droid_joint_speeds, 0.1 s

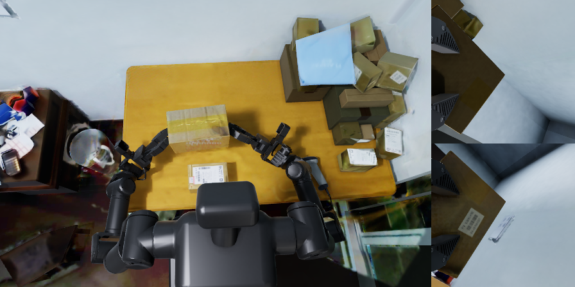R joints 8 -27 3 -109 -80 32 45, 418 -57 230, 37 86 35, 66 3 -75, 60. L joints 12 33 3 -100 76 18 -65, 401 192 227, 42 -78 47, -80 -6 60, 60. Camera -11 29 1258, 34 -2 -94, -5 -100 1

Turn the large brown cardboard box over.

[-1.01, -0.34, 0.53, 0.76, 1.30, -0.52, 1.34, 0.44, -1.03, 0.07, -0.44, 0.88, -1.15, -0.76, -1.01, 0.44]
